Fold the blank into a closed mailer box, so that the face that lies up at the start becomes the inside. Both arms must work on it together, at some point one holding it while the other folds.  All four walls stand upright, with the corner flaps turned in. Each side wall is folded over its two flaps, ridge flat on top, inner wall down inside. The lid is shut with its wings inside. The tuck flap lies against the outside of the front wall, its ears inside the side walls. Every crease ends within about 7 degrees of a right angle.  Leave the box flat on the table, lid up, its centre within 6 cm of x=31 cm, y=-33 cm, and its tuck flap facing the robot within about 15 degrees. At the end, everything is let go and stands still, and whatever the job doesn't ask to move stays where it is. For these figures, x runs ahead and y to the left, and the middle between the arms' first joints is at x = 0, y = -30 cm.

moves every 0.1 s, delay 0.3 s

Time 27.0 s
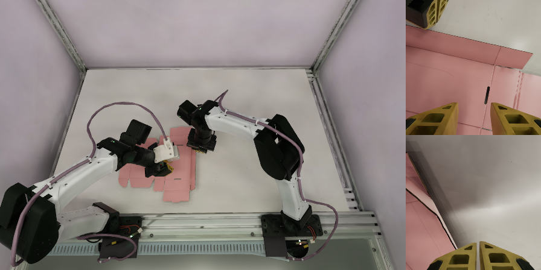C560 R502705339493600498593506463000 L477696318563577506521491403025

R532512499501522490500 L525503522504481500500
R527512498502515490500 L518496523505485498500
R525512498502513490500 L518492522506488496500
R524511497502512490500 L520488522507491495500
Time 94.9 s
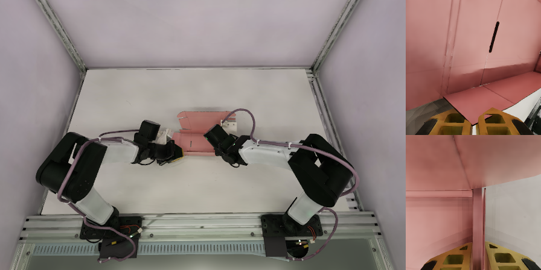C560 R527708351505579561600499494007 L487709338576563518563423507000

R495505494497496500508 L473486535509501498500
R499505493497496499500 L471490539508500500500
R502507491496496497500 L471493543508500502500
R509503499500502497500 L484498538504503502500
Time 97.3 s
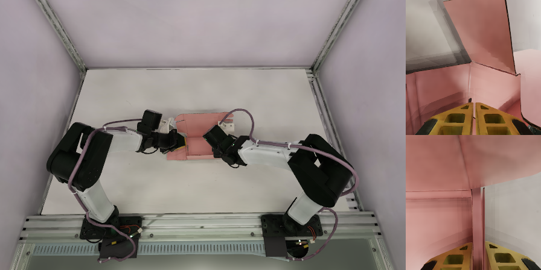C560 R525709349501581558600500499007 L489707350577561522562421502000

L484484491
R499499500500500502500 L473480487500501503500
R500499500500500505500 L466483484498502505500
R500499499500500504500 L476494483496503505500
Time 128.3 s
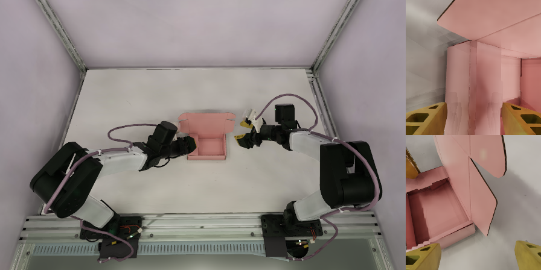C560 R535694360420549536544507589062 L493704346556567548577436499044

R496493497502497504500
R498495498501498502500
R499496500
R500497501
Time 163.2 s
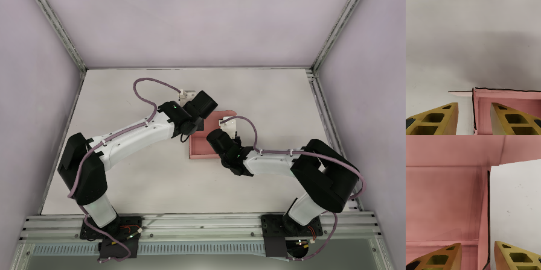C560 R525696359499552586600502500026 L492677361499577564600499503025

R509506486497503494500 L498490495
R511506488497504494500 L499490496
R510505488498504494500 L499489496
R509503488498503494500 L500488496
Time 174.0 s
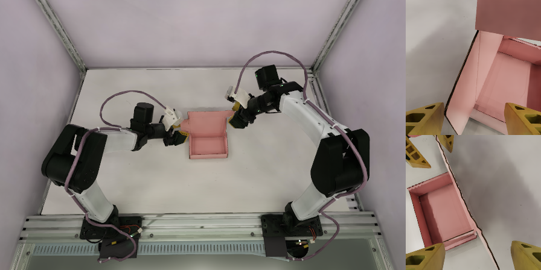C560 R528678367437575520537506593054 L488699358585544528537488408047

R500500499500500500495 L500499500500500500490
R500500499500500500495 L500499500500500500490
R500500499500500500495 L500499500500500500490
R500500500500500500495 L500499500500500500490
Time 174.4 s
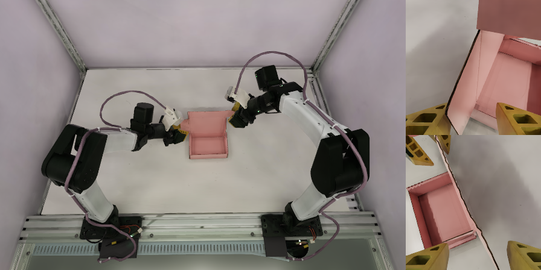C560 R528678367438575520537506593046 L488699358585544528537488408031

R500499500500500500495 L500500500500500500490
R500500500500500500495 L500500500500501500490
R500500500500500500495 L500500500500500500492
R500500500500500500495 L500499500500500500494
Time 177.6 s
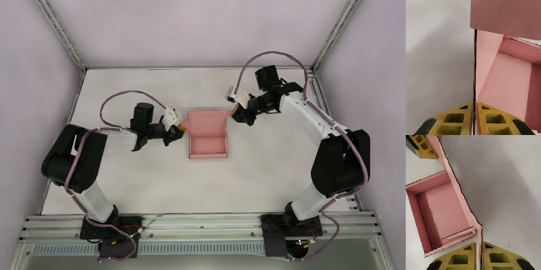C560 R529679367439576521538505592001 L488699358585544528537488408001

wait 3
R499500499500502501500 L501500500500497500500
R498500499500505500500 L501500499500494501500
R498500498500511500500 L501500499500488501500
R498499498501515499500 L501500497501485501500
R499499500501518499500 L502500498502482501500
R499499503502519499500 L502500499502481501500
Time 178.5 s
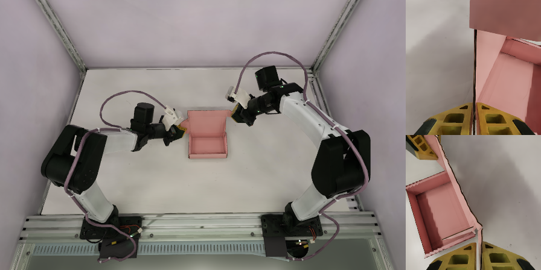C560 R529679366439576523542507590001 L488699358583546532542487410001

R499499506502520498500 L503500500502480501500
R499499507503521498500 L503500500502480501500
R499499508503521498500 L502500500502480501500
R499499507503521498500 L502500499502480501500
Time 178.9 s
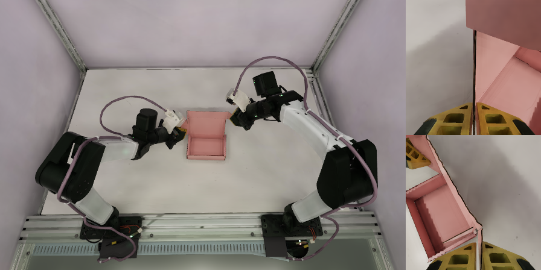C560 R529679363444577531557508582001 L488699358574548546558488419001

R499499507503521498500 L502501499502480501500
R499499507504522498500 L502501499503481501500
R499499507504522499500 L502501498503481501500
R499499507504521499500 L501501497503481501500
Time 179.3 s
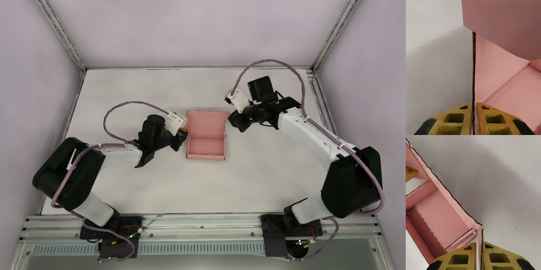C560 R528678363452578540570507571001 L489699358563550559572490431001

R499499508504521499500 L501501497502481501500
R499499508504521499500 L501501497502481501500
R500499507504522499500 L502500498501481501500
R501499507504522498500 L503500500501481501500
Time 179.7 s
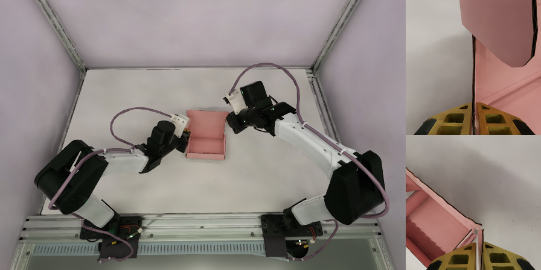C560 R528678362462579549583505556001 L490699359549551571585493447001

R501499508504522498500 L503500502501480501500
R503499509503523498500 L505500504501480501500
R504498511503524498500 L506501504501481501500
R504498512503525497500 L506501504502481501500
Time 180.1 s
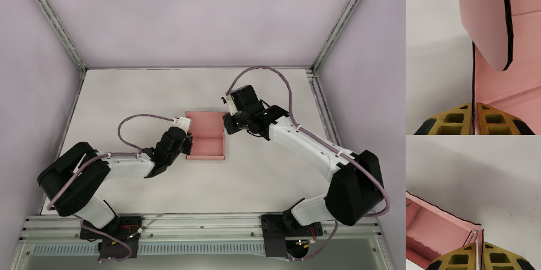C560 R526678360474579555592504538001 L490699358530551580594496467001

R504498512503525497500 L506501503502480500500
R504498511503525497500 L507501502502480500500
R504498511503522497500 L506501502502483500500
R505498511503519497500 L506501501502486500500
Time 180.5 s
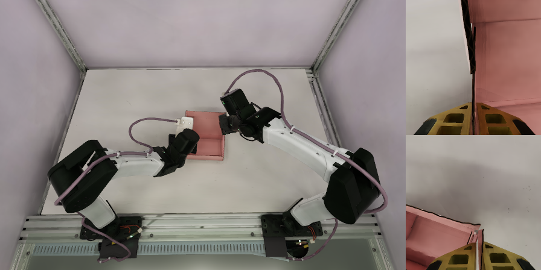C560 R526678360484579559597503522001 L490699359515552584599498484001

R505498511503514497500 L505501501502491500500
R505498510503510497500 L505501502502494500500
R505498510503507497500 L505501502502497499500
R505498510503505496500 L505501503502498499500
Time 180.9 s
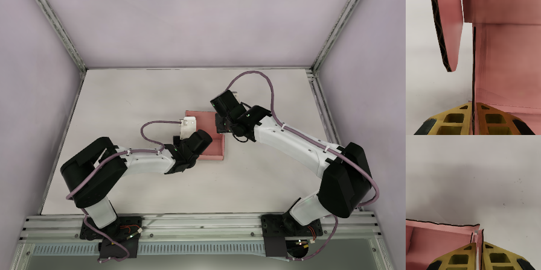C560 R525678359494579561600503506001 L491699360500552585600500500001

R505498510503505496500 L505501504503498499500
R505498510503505496500 L505501504503498500500
R506498508503504496500 L505500503
R506498506502502497500 L504500502
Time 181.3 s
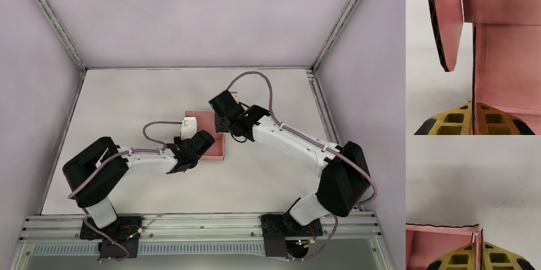C560 R525678360496579561600504502001 L491699360498552585600500503001

R505498504502501497500 L504500501
R503498503 L502500501
R503498502
R502499502
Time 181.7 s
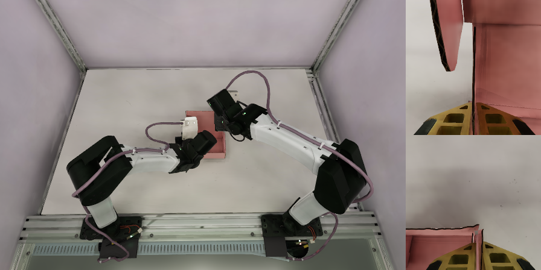C560 R525678361499578562600502499001 L492699360496550586600499505001

R501499501
hold
hold
hold
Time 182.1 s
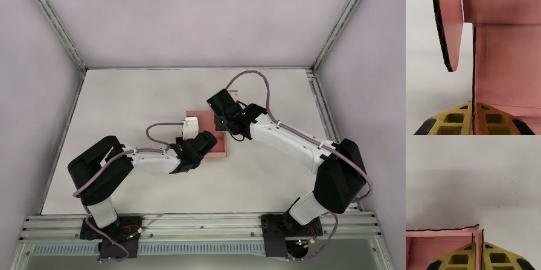C560 R526678361500578563600501499001 L492699361497550587600499505001

hold
hold
hold
hold
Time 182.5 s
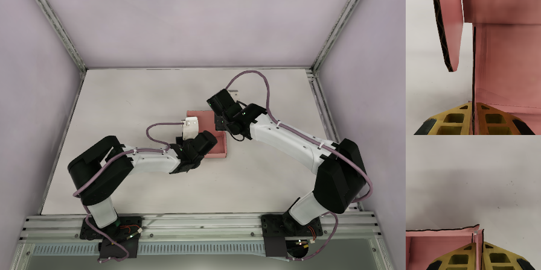C560 R526678362501578563600500499001 L492699361497550587600499504001

hold
R500499500500502500500
R500499500500504500500
R500499500500505500500
R500500500500506501500
R499501498500505501500 L498502499
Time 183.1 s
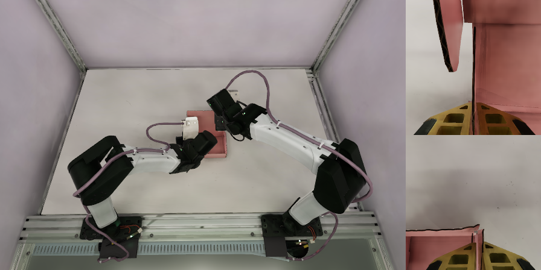C560 R526678362501578563600500499001 L492699361497550587600499504001

R499501498500504500500 L499502499
R499500497 L499502499
R499500497 L499502499
R500500497 L498502499
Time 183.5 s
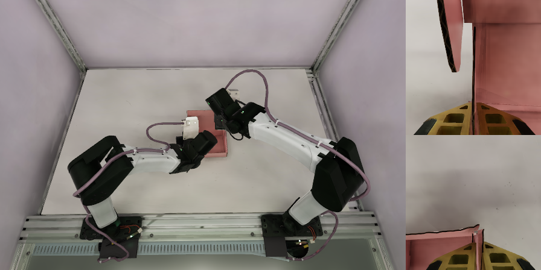C560 R526678362503577563600500495001 L492699361497549587600499504001

L499501499
L499502499
L498501499
L498501500
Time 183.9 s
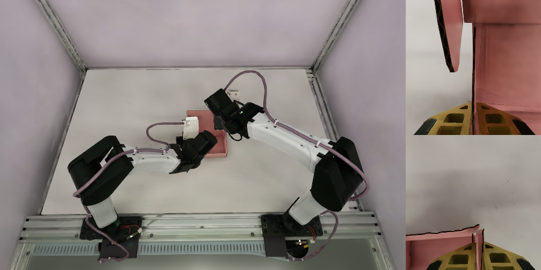C560 R526678362505577563600500493001 L492699361497550587600499504001

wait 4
R499500501500500501526 L499501499499500500526
R499500501500500501526 L499501499499500500526
R500500501500500500515 L500499500500500500516
L500497501
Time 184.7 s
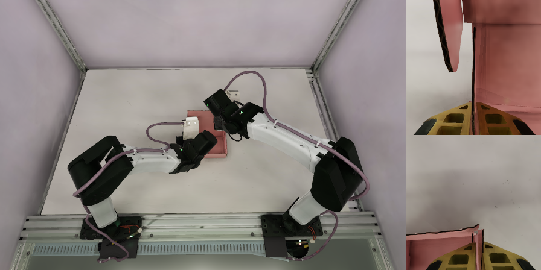C560 R526678361505578563600500493011 L492699360498550586600500503010

R501502500 L500497501
R501502500 L500497502
R501494499 L501493496
R501486499 L501490490
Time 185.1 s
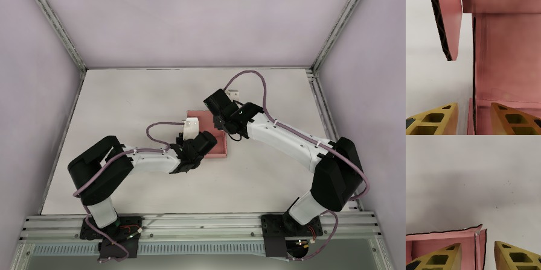C560 R525678362504577563600500493026 L492700360498552586600500503025

R501481498 L500487486
R503482495 L500485484502499498500
R505488493497500498500 L498483486503497497500
R506494492497500498500 L495486491503496498500
R505494492497500498500 L493489492503496499500
R505494492497500498500 L494489493503496499500
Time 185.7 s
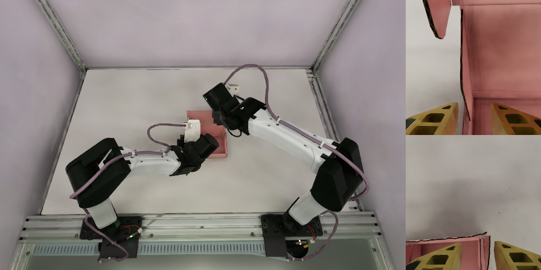C560 R524671363503576565600502493026 L494698356500552585600500500025

R504491493 L495487492503497499500
R504490493 L495486491503497499500
R504491492 L495486491503497498500
R504495492 L495488493503497498500
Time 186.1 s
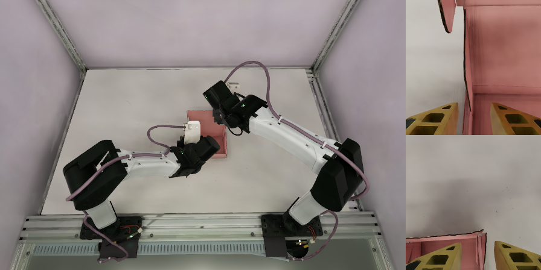C560 R525669362504577564600501493026 L494698354499553585600501501025

R504498493 L495489496503496498500
R504500493 L494491497503496499500
R504499494 L495491498503497499500
R503498495 L496490499504497499500
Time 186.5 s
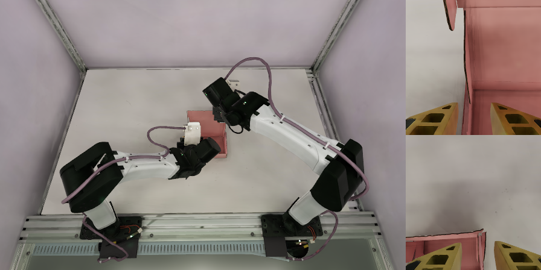C560 R525667362503577564600501494026 L494696352500553585600500500025

R502498497 L496490499504497498500
R501497498 L497491499503498499500
R500497499 L497494499
R500497500 L497499499
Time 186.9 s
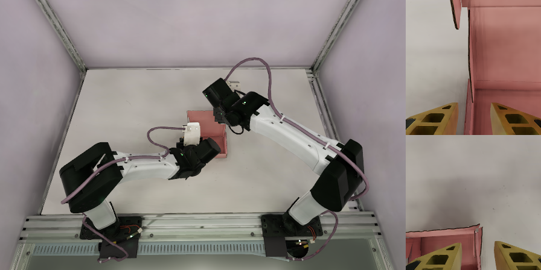C560 R525667361505578562600499493026 L494696352498552585600501502025

R500497500 L498502499
R500497500 L499503499
R500497500 L499503499
R500497500 L499503499
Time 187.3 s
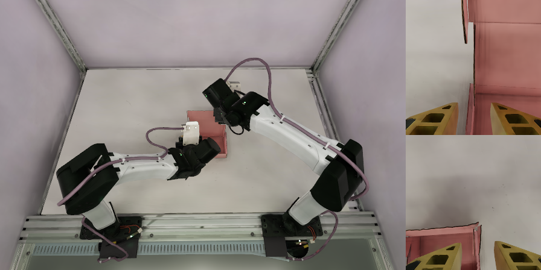C560 R526667360505578562600499493026 L493693352498550587600499503025

R500497500 L499503499
hold
hold
hold
hold
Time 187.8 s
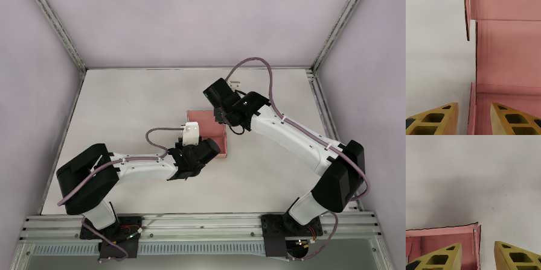C560 R526667360505578562600499493026 L493694352497550586600500503025

R509501502500500500495 L492498498500500500495
R519501503500500500495 L483496496500500500495
R527502503498498505495 L477492494498501497490
R532507503495496509495 L476488496496503493490
R527513505492493515495 L477490497492506488491
R519517507490490519495 L476494497487509485493
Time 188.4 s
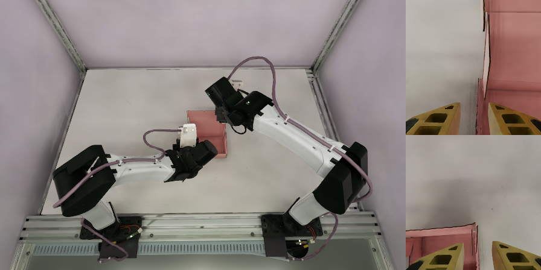C560 R528665360504578563600501493022 L489694350497550586600500503020

R507524510489487522495 L481498501484512483495
R498529512489486524495 L487499505482514482495
R488532514490485526495 L497503512481516481500
R482534515490485527495 L506507516481518481500
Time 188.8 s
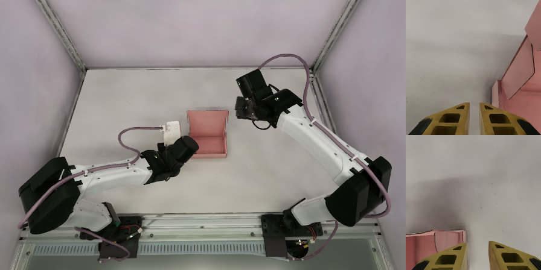C560 R541666362493582557599514491015 L480689349505555584599488502004

R480538517489484527495 L515506518481520479500
R480540517488485527495 L522500522483521477500
R482539516489485527500 L526495527485521476505
R482536514490486528500 L526494527485520475500
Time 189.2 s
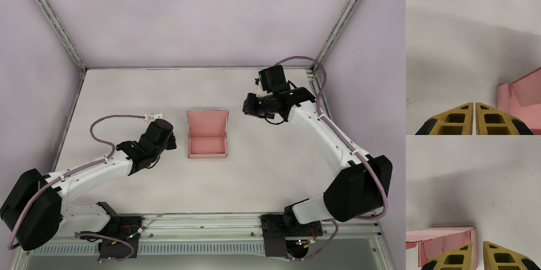C560 R541673367468582547592539496002 L472689353522567571595469501000

R479533513490486528500 L525493527486520475500
R476530512490487529500 L523492526486519474500
R469522508491487529508 L522491526486519474500
R465512507492488530500 L521491525486519474500
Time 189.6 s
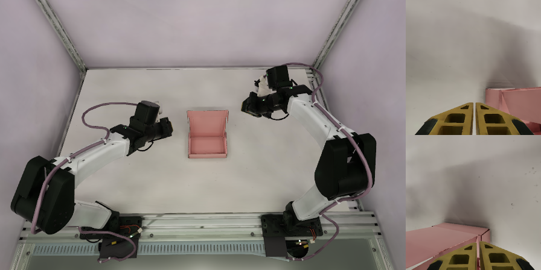C560 R539683371446577533581559497000 L475690361542571556587450499000

R463500505495490526500 L524490523486519473500
R462496504497492522500 L527491519486518473500
R463497502498495516500 L532491511486518473500
R461500501498495511500 L535490504485517473500
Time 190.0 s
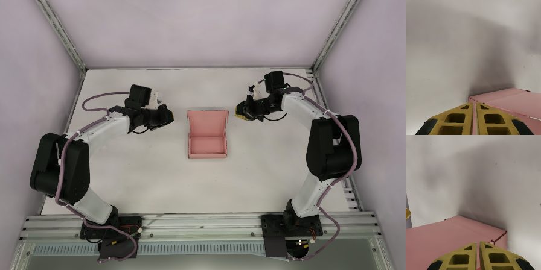C560 R532689372429567521568573495000 L477689369559569542576435500000

R471505501498497508500 L527490500489513478500
R483508502498498506500 L525490498493509483500
R493509503498499505500 L523490498496506488500
R496510502498499505500 L524491501497505490500
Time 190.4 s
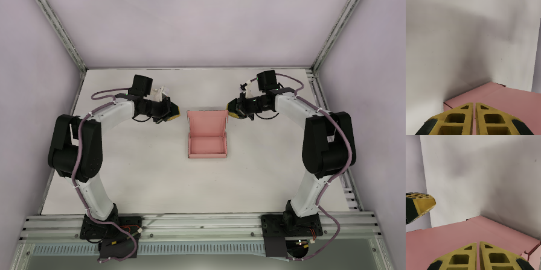C560 R522687372421559517560580497000 L485687373576560525562421501000

R496511501498498504500 L521492503499505491500
R497511500498498504500 L521492505500505491500
R498511499497498503500 L519492507501504492500
R499508498498498502500 L520491508502504492500
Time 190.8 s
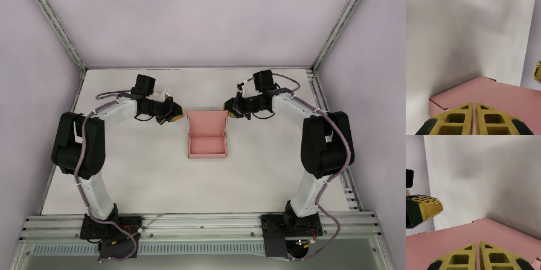C560 R519686373420558518558581498000 L488687371580557520557418505000

R499505497 L520491508502504492500
R500503498 L519491509502504493500
R500502498 L518492509502503493500
R501503498 L516493509503503493500
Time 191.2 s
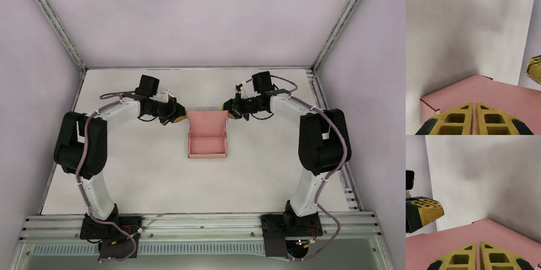C560 R518688373418555516556583497000 L492686370581556519556417506000

R501504498 L513494509503503494500
R501503498 L510495509503503494500
R501502499 L508496509502503495500
L508496509502503495500
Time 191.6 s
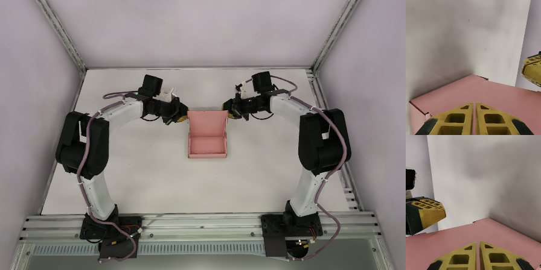C560 R518688373418555515555583497000 L494686370581555518555417505000

L508496509502503495500
L508495506502503495500
L506494503502503495500
L504493501501502496500
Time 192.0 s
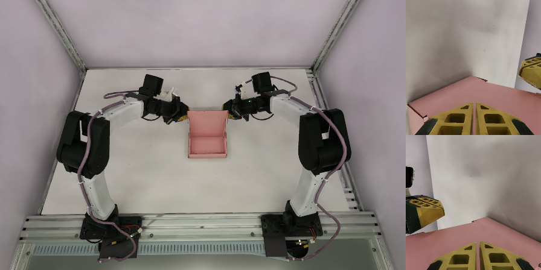C560 R518688373418555515555583497000 L495686372582555519555416505000

L503496501
hold
hold
L499502499
